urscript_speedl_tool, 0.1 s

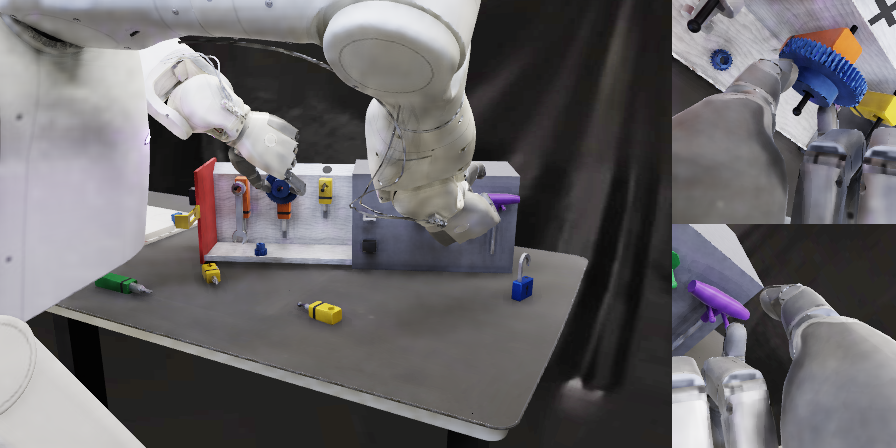R 218 223 924, 31 -16 94, -22 -97 -9, 25, tips -43 -83 196, -39 -112 194, -23 -77 97, -3 -80 91, 15 -86 82. L -99 261 1075, 6 64 76, 100 1 -8, 31, tips -43 79 198, -42 119 198, -20 77 100, 0 78 93, 19 82 85. Camera 397, 0 29 96, 100 0 0

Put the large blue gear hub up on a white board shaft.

speedl(in_tool([0.000, 0.000, 0.000, 0.00, 0.00, 0.00]), a=5) # right
rq_move(181) # right
set_thumb([0.000, 0.000, 0.000]) # right
set_index([0.000, 0.000, 0.000]) # right
set_middle([0.000, 0.000, 0.000]) # right
set_ring([0.000, 0.000, 0.000]) # right
set_little([0.000, 0.000, 0.000]) # right
speedl(in_tool([-0.037, -0.003, -0.036, 0.00, 0.02, 0.01]), a=5) # left
rq_move(255) # left
set_thumb([0.000, 0.000, 0.000]) # left
set_index([0.000, 0.000, 0.000]) # left
set_middle([0.000, 0.000, 0.000]) # left
set_ring([0.000, 0.000, 0.000]) # left
set_little([0.000, 0.000, 0.000]) # left
